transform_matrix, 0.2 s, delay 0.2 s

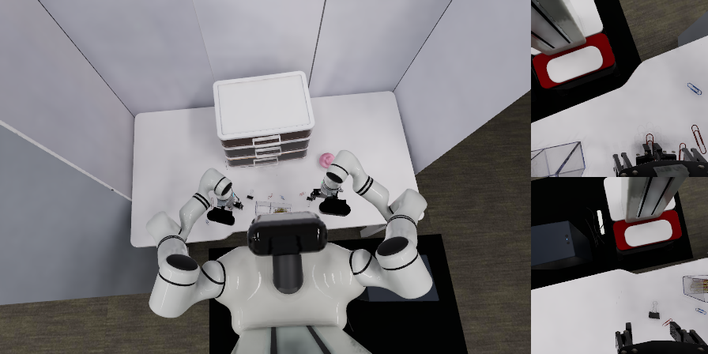R 266 -180 139, 0 -1 -100, 19 98 -1, 58. L 286 175 33, 0 -1 -100, 29 96 0, 9. Camera -20 41 1324, 31 -1 -95, -7 -100 -1
right matrix: -0.982 0.186 0.000 0.266 0.186 0.982 -0.005 -0.180 -0.001 -0.005 -1.000 0.139; gripper: 0.058
left matrix: -0.956 0.292 0.005 0.286 0.292 0.957 -0.006 0.175 -0.006 -0.004 -1.000 0.033; gripper: 0.009

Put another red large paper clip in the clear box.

right matrix: -0.983 0.186 0.000 0.265 0.186 0.983 -0.005 -0.180 0.000 -0.005 -1.000 0.139
left matrix: -0.577 0.817 0.003 0.270 0.817 0.577 -0.007 0.088 -0.008 -0.002 -1.000 0.103; gripper: 0.003
